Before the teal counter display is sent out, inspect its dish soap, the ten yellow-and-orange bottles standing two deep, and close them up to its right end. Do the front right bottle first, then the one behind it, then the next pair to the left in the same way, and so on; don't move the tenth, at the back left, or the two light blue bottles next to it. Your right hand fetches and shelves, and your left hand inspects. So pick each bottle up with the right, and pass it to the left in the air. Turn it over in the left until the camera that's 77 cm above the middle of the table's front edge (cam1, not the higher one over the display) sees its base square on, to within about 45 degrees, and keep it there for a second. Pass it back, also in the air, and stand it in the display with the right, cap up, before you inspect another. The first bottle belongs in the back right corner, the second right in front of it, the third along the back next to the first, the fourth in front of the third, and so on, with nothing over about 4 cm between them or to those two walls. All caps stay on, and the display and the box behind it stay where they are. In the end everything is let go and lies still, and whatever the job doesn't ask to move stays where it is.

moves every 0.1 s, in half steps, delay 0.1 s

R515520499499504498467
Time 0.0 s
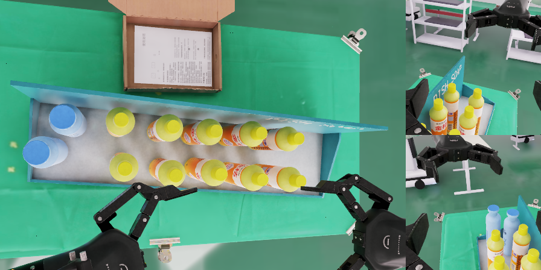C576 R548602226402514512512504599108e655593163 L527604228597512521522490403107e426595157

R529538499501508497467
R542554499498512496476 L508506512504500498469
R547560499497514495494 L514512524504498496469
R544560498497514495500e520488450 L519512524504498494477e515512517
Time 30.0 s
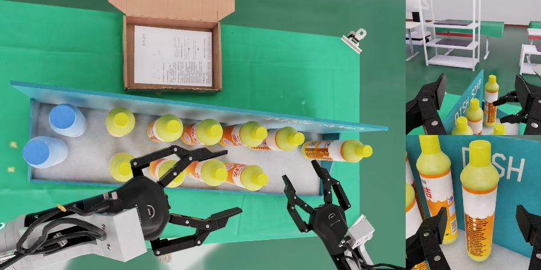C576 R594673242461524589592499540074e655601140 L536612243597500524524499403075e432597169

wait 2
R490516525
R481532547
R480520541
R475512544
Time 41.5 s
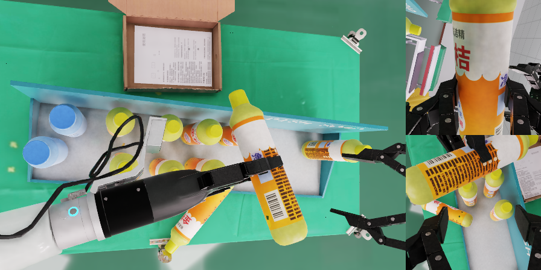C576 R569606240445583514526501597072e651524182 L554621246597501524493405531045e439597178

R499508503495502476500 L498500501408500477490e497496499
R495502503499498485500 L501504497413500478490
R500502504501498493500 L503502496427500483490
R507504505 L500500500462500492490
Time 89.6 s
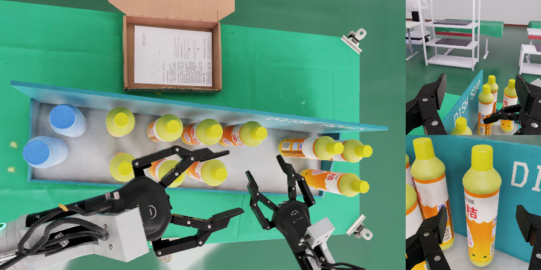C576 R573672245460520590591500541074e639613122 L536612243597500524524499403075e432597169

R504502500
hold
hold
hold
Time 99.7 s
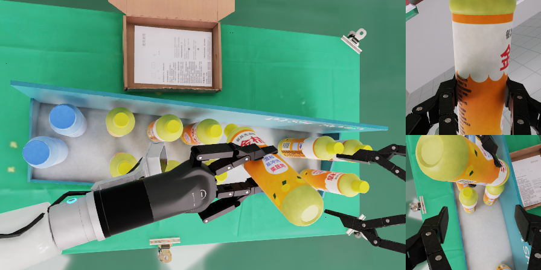C576 R567606240441580515525500597071e654531182 L554620247597500524479451584045e438595179

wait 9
L500500500530500507490
L500500500561500514490
R500498500 L500498500581500520490
R498498501 L504502496597500523490
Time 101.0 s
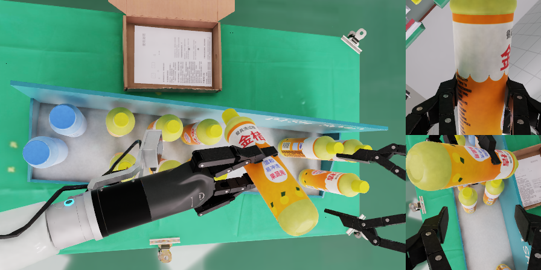C576 R567606241441580515526500597071e654531182 L553621247597501524485424563045e438596178

R496494500499500498500 L504500496602500525490
R494488501 L505502493600502526490
R490482503500500496500 L503502496601502523490
R487480502499500494500 L503502496601502523490
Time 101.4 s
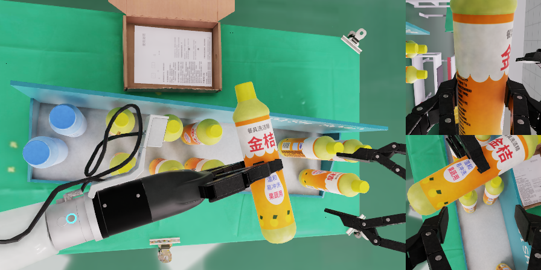C576 R566605241442580515526501597071e652530183 L553621247597501525504401489045e439599177

R486478503499498494500 L506502495594500523490
R487480502499498494500 L506500495581500520490
R489484501 L504502498558500514490
R489486501500500496500 L504502498555500513490
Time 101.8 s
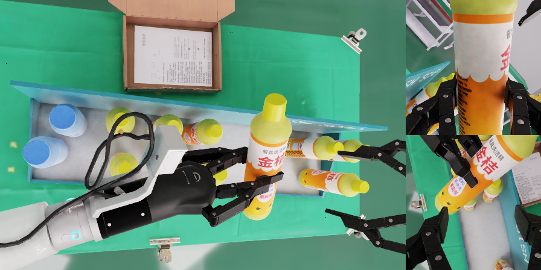C576 R564601242446583514526500597071e648525186 L553620247597501525518431430045e440602175

R492486502e483472502 L504500498563500515490
R492486502500498496500e480470501 L503500496566502516490
R495488503 L503500496538502508490
R494490501 L504500498538500508490
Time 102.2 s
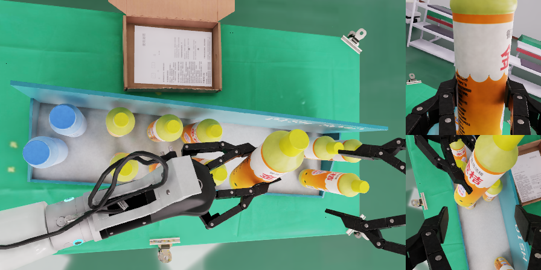C576 R563599242448584514526500597072e645521187 L553620247597501524523470407045e441603175

R496492500 L504500500561500514490
R496494500 L504500500538500508490
R497496499 L504500498507500501490
hold
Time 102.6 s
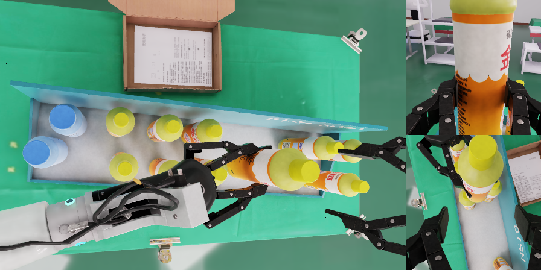C576 R562598242448584514525500597072e644520187 L554620247597501524524500403045e442605174

hold
hold
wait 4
R482522504
R466542508
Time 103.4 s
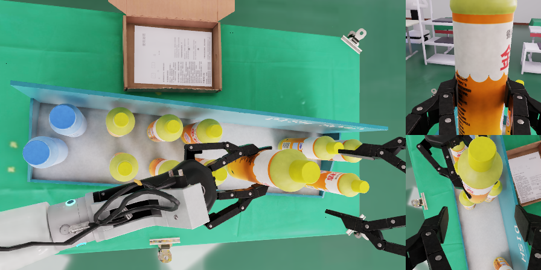C576 R561598242448584514526500597072e643520188 L554620247597501524524500403045e442605174

R453548510
R448542512
R447528511
R453520508
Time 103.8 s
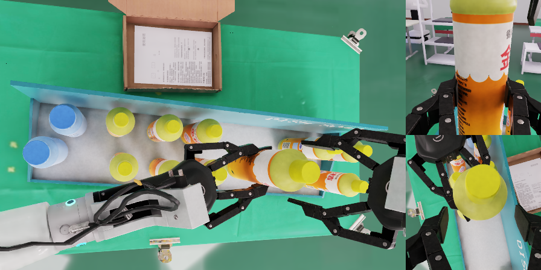C576 R552605245448584514526500597072e640522192 L554620247597501524524500403045e442605174

R471510505
R487508502
R497506504499502498461
R501504502499502498461
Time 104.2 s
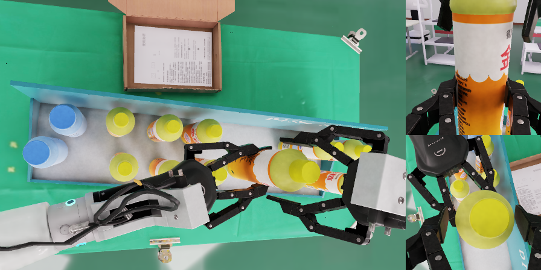C576 R546607246448584514525500597066e636521195 L554620247597500524524500403045e442605174

R501502502500500500472
R500502500500500500483
R502502499500500500484
R502502499500500500484
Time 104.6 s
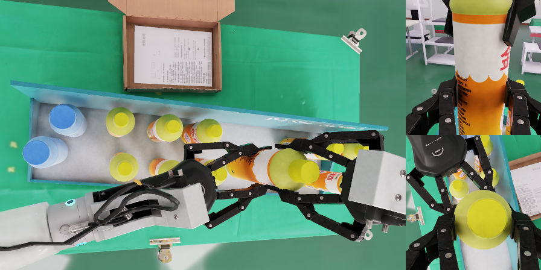C576 R546607246448584514526500597049e636521195 L554620247597501524524500403045e442605174

hold
L500500500500500500532
L497500499500500500532
L490502498498500501524
R496494504 L484512495499500503507
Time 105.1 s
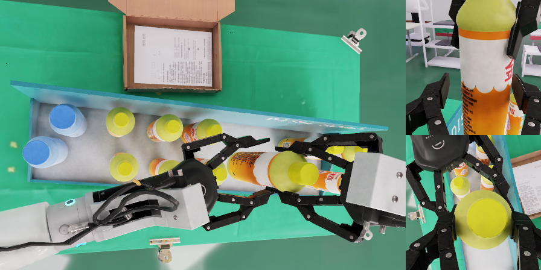C576 R547608245449585513526500597049e636521195 L554618247597499524524499403072e442605174

R511504504 L455514491
R526516503 L432514485
R530520501 L437516486
R538526501 L447494488
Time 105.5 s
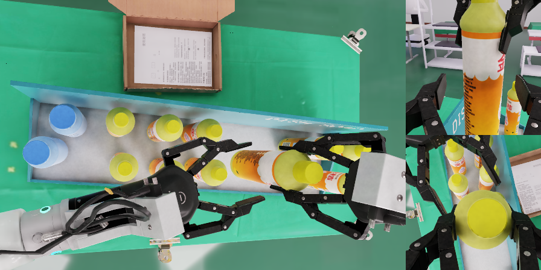C576 R550610246449585514526500597049e639523194 L545618245597498524524500403075e439603172

R547534501 L451472486
R555540499 L447462488
R555542497 L464486495
R557544498 L482508500
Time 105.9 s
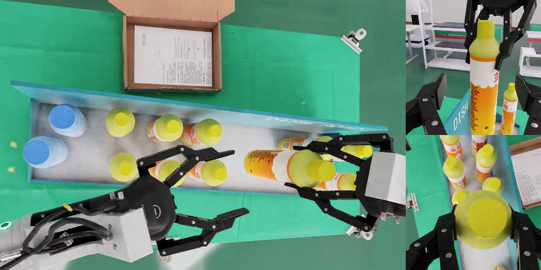C576 R560617246449585514525499597049e645528191 L537610243597498524524500403075e434599169

R558544496 L496516500
R557546494e536544478 L496516500
R556546492e535544476 L497516499
R555548490 L497516499
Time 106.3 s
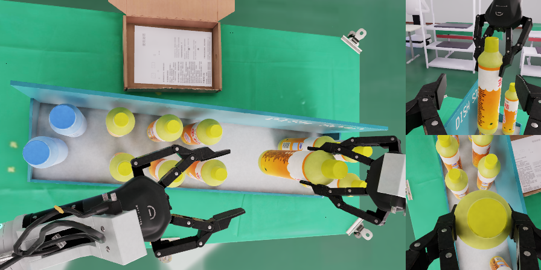C576 R571626245449585514525499597049e651535187 L536610243597499524524500403075e433598169

R554550487499504503490 L497510499
R554550487 L497506499
R553550485 L500504500
R550552484498506501490
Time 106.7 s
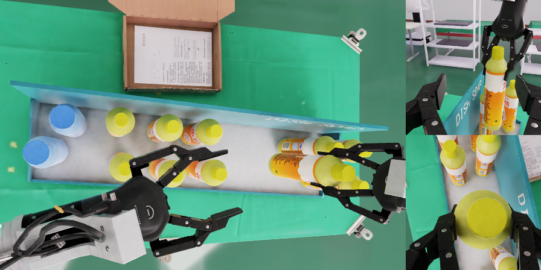C576 R582635243448584515526499597049e657542181 L536611243597500525525500403075e433598169

R548554480498506501490
R547554477498506501490
R545556478496506502490
R544558476498506501490
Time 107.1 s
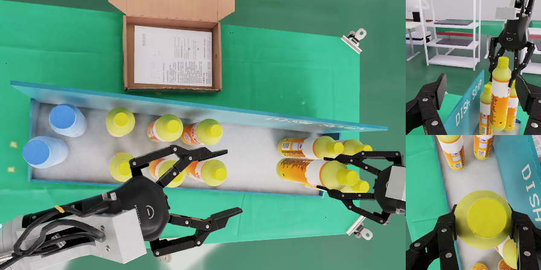C576 R591646240448584516529499596049e662548175 L536611243597500525525500403075e433598169

R540558473498506501490
R536560473498504501490
R533562477496506502490
R534562479496506502490
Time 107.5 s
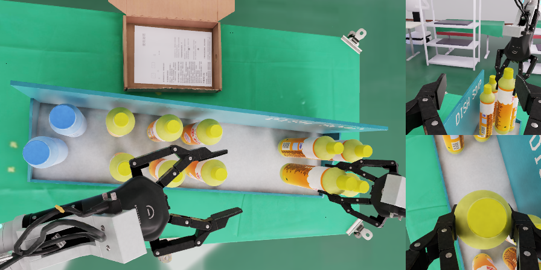C576 R599657236448584518531499595049e664552170 L536611243597500525525500403075e433598169

R524560481
R515556486 Le496490504
R508546489498502501490 Le496490504
R503536492 L494494505
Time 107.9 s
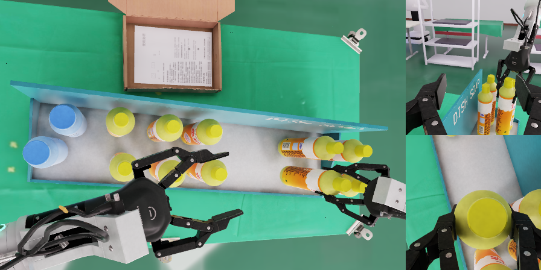C576 R605668234449584519534499594049e665556168 L536612242597500524524499403075e432597169

R497528495 L497496504
R494524496
R492518497
R492516497
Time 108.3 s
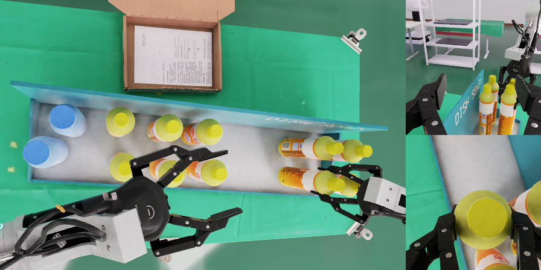C576 R606674234449584519534499594049e665559169 L536612243597500524524499403075e432597169

R492514497
R492514497
R492514497
R492508497
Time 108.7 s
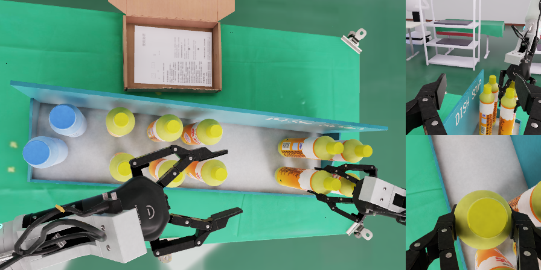C576 R606677234449584519534500594049e664560170 L536611243597500524524500403075e432596169

R492502497
R493500499
R493500499
R492498497
R494498496
R495500498
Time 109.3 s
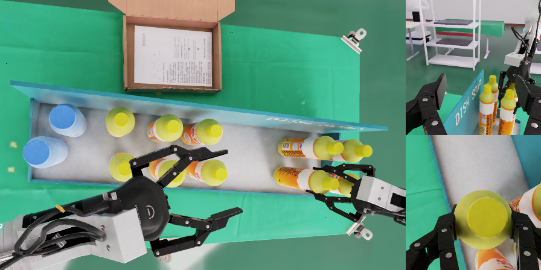C576 R606678234449584519534500594049e664561170 L536611243597500524524500403075e432596169

hold
hold
hold
hold
R500498500500502500518
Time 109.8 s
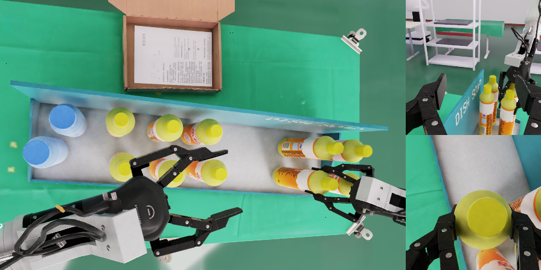C576 R605678234448584519534500594049e664561170 L536611243597500524524500403075e432596169

R500498500500502500518
R502494499500500500514
R506494499
R513478496
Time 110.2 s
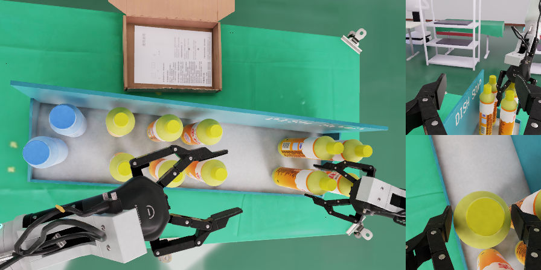C576 R604677234448583519534500594064e664560170 L536611243597500524524500403075e432596169

R519464493
R503438496504504507500
R482418500507506514500
R459450498508510521500
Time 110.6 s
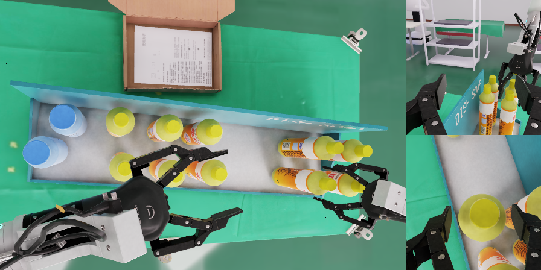C576 R604667233445581521535500594065e666558166 L536611243597500524524500403075e432596169

R444488499510510524500
R448514486505508520500
R449526483504510521510
R440530483504510522510
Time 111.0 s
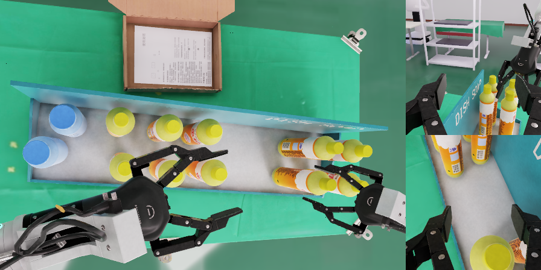C576 R592662235434568530540497592066e668560160 L536611243597500524524500403075e432596169

R445538476501510520507
R438536475504508521500
R433534478504508522500
R430540472500508522500
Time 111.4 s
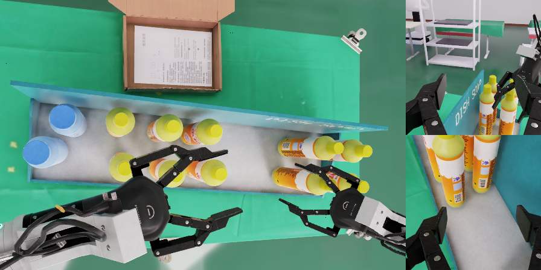C576 R581665235426555540545496589074e667569158 L536611243597500524524500403075e432596169

R434536475501508520500
R440530478500506518500
R451526478498504514500
R459518485501502511500
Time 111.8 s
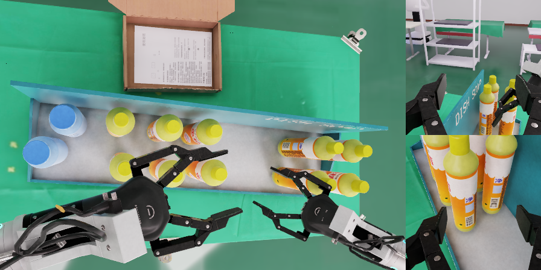C576 R569670233422544545550498587074e664581156 L536611243597500524524500403075e432596169

R473510487499502507500e488534486
R479510488499502507500e488530486
R480512487501500506500
R477512489
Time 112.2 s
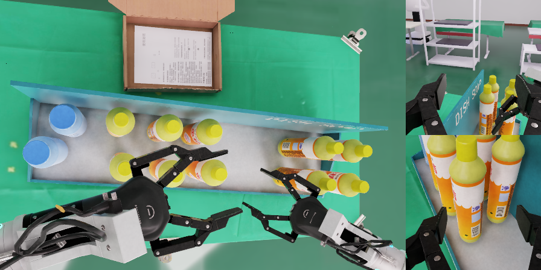C576 R565671233421538548551499586074e661588154 L536611243597500524524500403075e432596169

R479506493500500504500
R481506494503502505500
R480510492
R479510490498500505500
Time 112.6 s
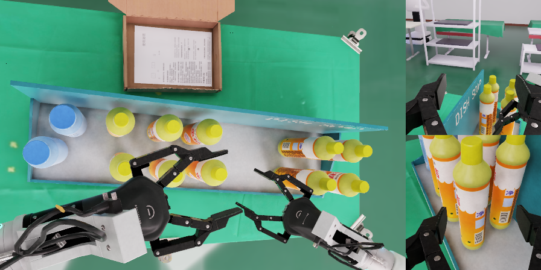C576 R561672233420535549552499585074e659592153 L536611243597500524524500403075e432596169

R487504493
R492504493
R495502494
R496502493
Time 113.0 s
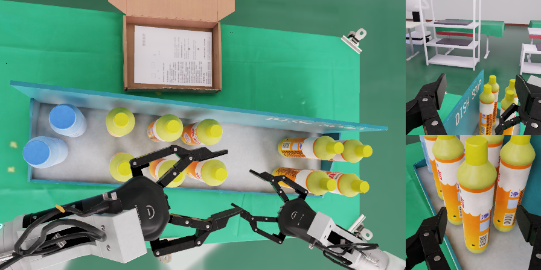C576 R560673232420534549552500585074e658594153 L536611243597500524524500403075e432596169

R497502495
R497502495
R497502495
R498502496
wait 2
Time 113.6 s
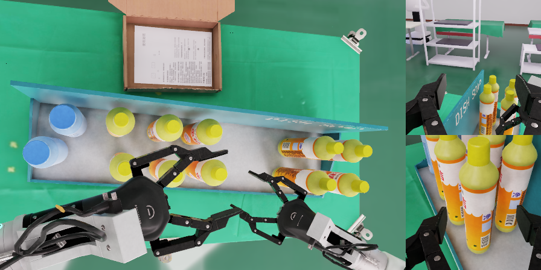C576 R559673232419534549552500586074e657595153 L536611243597500524524500403075e432596169

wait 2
R479516512
R457532526
R459522520
R453512523
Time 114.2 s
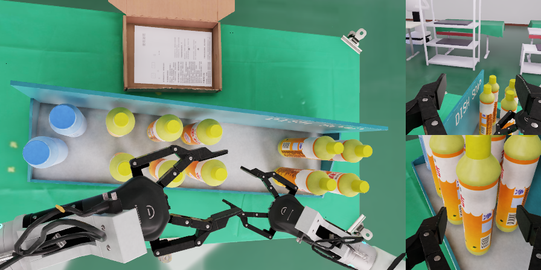C576 R555677234420534549552500585074e654598155 L536611243597500524524500403075e432596169

R447516533
R453508526
R458502523
R459506525
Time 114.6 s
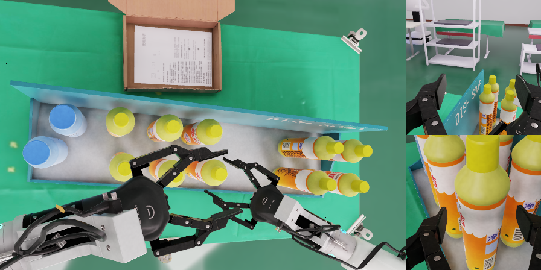C576 R547680239420534549552500585074e649603159 L536611243597500524524500403075e432596169

R466500521
R480496510
R496500504500500500460
R498500501500500500460
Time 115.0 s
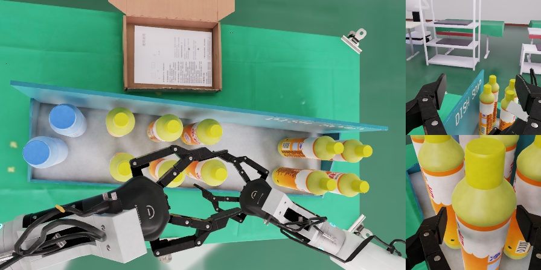C576 R542681242420534549552500585069e646605162 L536611243597500524524500403075e432596169

R498498501502500499469
R498500501502500499484
R501500502500500500485
R501500502500500500486
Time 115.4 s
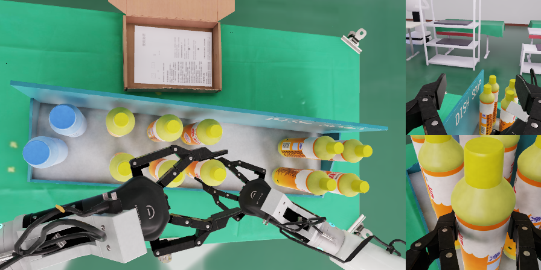C576 R542681242420534549552500585047e646605162 L536611243597500524524500403075e432596169

R500500500500500500486
R500476500
R500454500
R503418505502498504490
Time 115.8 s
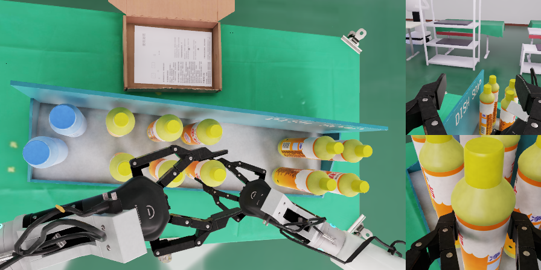C576 R542680241420535548552500586047e648603162 L536611243597500524524500403075e432596169

R504396513504496504490
R514386520504488504490
R524386522504480503490
R525376528507478501490
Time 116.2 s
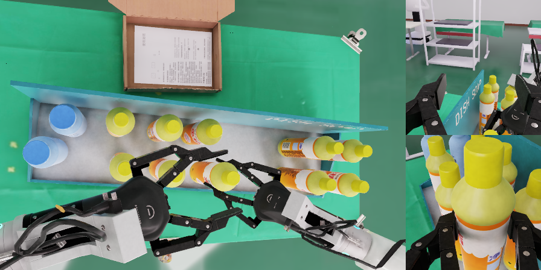C576 R543663241416534543546503589047e655591165 L536611243597500524524500403075e432596169

R516368528509480500490
R509368518507482501490e520426522
R505368515507484501490e514434515
R502374513507484501490
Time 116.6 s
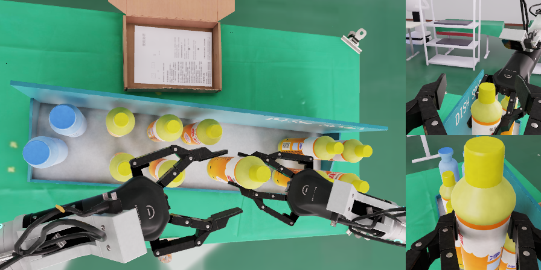C576 R546641244411534531534502594047e660575172 L536611243597500524524500403075e432596169

R497376513504486500490
R496386513504490500490
R493392513506490499490
R492412506504492500490
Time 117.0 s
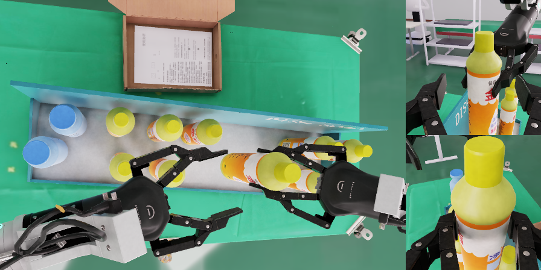C576 R546620245409534524526502597047e661564176 L536611243597500524524500403075e432596169

R491422509505494502490
R494454505
R496478502
R497490499
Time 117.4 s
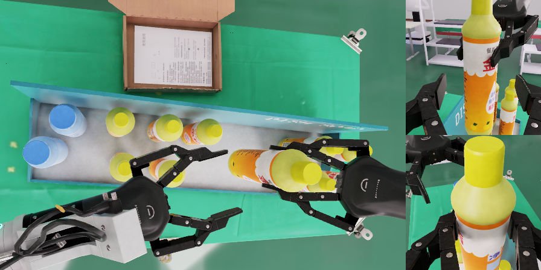C576 R545610246408534521523500597047e660559178 L536611243597500524524500403075e432596169

R497490499
R497490499
R496490500
R496490502
R497492499
R497494499
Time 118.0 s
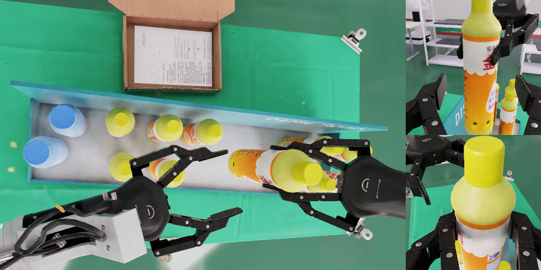C576 R545609246408534521523500597047e660559178 L536611243597500524524500403075e432596169

hold
hold
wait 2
L520522504
L539544507
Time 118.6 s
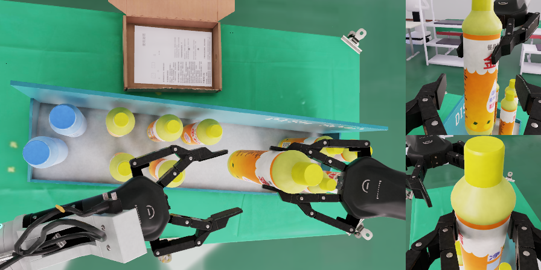C576 R545609246408533521522500597047e660559178 L536612243597500525525500403075e432597169

L537538502
L547522504
L562520512
L551516504
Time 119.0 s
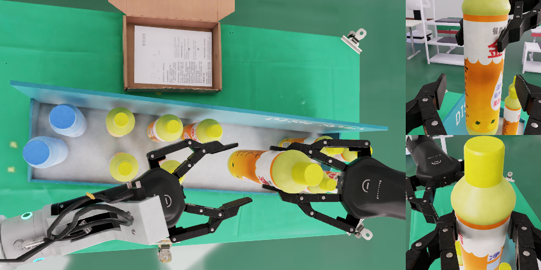C576 R545609246408533521522500597047e660559178 L544618245597501525525500403075e437601171

L544506503
L547504510
L540502505
L522500500
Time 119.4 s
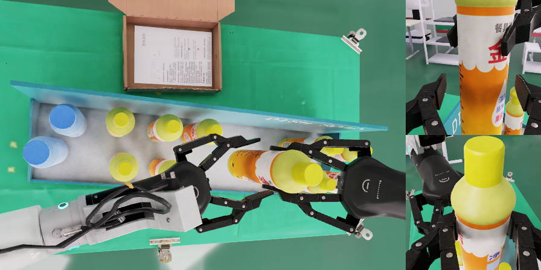C576 R545609246408533521522500597047e660559178 L552620247597500525525500403075e440603173

L507500501499500498460
L504500498499500498460
L504500498500502500468
L502500499500500500485
